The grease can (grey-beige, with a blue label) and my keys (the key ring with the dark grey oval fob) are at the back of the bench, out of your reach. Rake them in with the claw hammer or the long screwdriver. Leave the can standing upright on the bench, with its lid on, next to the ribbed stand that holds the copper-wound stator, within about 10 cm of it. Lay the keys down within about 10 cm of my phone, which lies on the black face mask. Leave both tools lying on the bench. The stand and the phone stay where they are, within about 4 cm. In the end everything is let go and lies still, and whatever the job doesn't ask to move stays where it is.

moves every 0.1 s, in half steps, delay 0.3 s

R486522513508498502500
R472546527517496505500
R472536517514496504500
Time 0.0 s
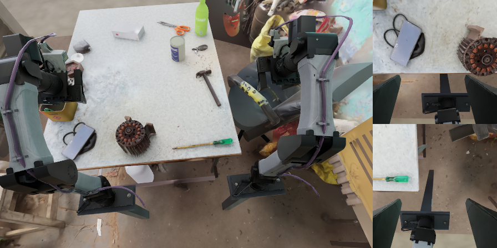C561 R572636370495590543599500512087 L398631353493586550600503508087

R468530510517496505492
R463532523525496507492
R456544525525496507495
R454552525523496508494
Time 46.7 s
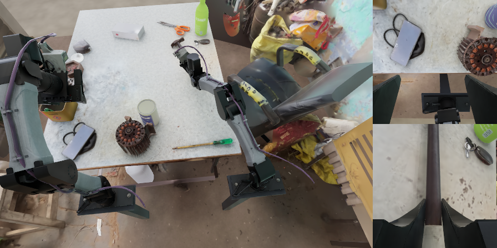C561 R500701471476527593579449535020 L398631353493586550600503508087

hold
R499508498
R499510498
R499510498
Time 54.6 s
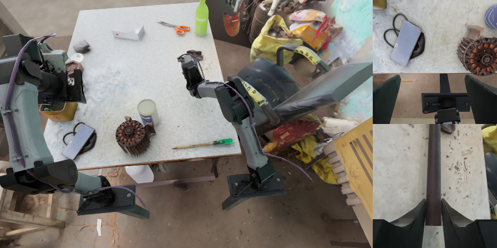C561 R510700445507539592589456512020 L398631353493586550600503508087

R515454431507524498490
R516454428507524498490
R514454412505526497490
R517454432507524498490
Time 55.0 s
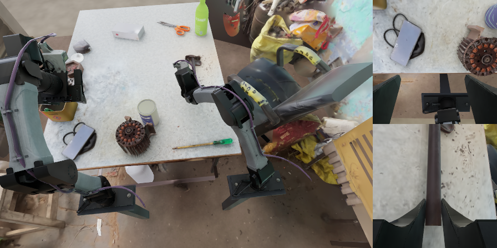C561 R506700434511540591589456508020 L398631353493586550600503508087

R517456432508522500490
R518458428508522500490
R516458413508524500490
R518458434510522501490
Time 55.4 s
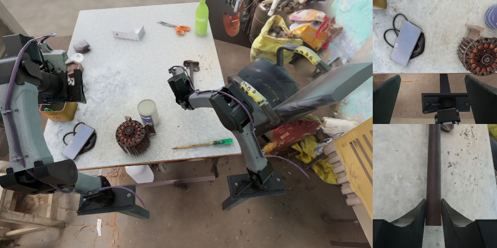C561 R502700423515542590589455506020 L398631353493586550600503508087

R518460434510520501490
R520460429510520501490
R519460416510520501490
R520462435512518501490
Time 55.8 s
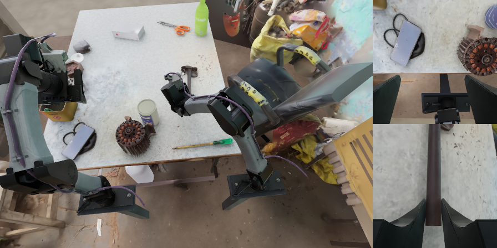C561 R498700412518543588589455505020 L398631353493586550600503508087

R519462437512518503490
R521462431512516503490
R518462418512516503490
R521464439514514502490
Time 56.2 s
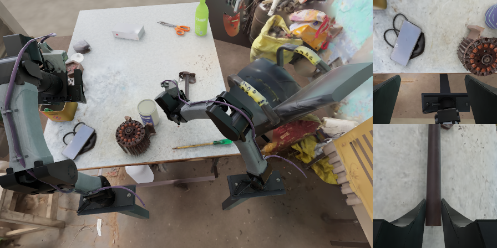C561 R495700401519545587589455504020 L398631353493586550600503508087

R521464439515512504490
R526462435514510502490
R527462423512508501490
R524462420514506502490
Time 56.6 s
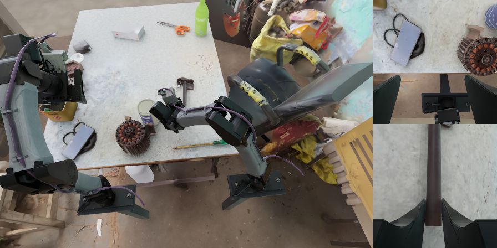C561 R492700389519546587589455504020 L398631353493586550600503508087

R527464418515502504490
R528462427515502504490
R537462427515498504490
R542462429515496506490
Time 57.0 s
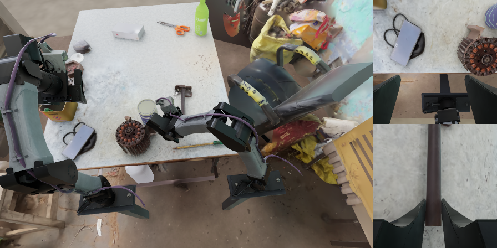C561 R491700375517548586589455508020 L398631353493586550600503508087

R544462446515498504490
R542462453515498504490
R543464456515498504490
R543462487514504516490
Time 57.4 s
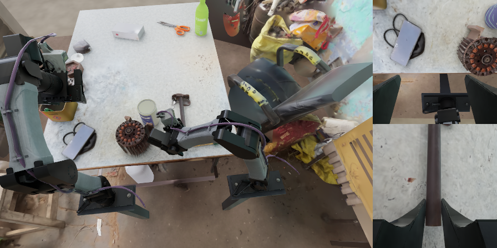C561 R492700361509549587589457515020 L398631353493586550600503508087

R536460518515512529490
R535460553514518533490
R541462571513520528490
R550468588513518514490
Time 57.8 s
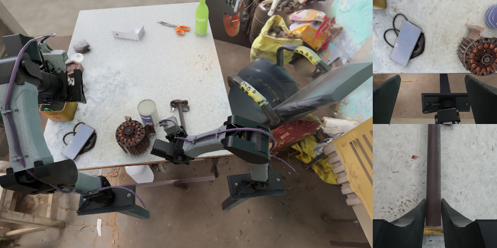C561 R493699353502550587590462520020 L398631353493586550600503508087

R557474594514516502490
R559476580514514494490
R573484574513510489490
R586492573513508489490
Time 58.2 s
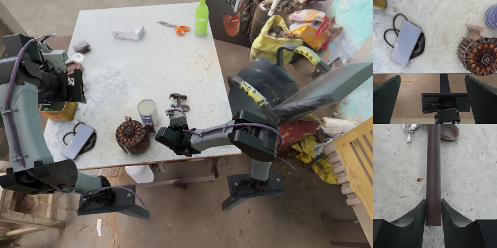C561 R491697363495550587597483515020 L398631353493586550600503508087

R591496570511508489490
R600498567510506486490
R602498565511504489490
R601498557509502490490
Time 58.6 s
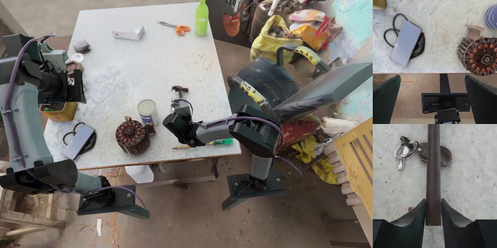C561 R494697375493546588598487515020 L398631353493586550600503508087

R601498557509502490490
R601500557508500492490
R591498552508502494490
R593506548508500494490
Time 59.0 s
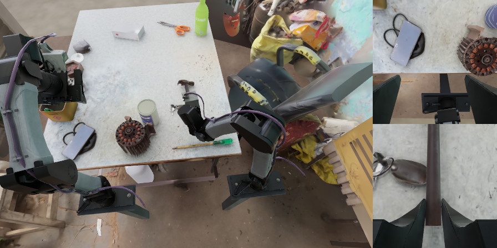C561 R503699386490544589598488517020 L398631353493586550600503508087

R588514543509500496490
R580522534505500495490
R574528524502500492490
R568526517502500494490
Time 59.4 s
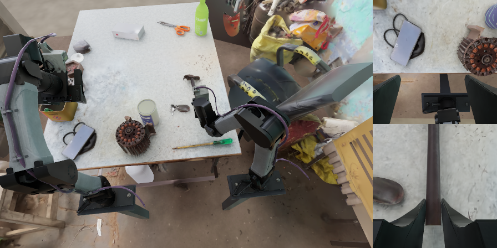C561 R512698396485538591598492520020 L398631353493586550600503508087

R563524513
R558524508500504494490
R555522505499504496490
R550520499499506496490
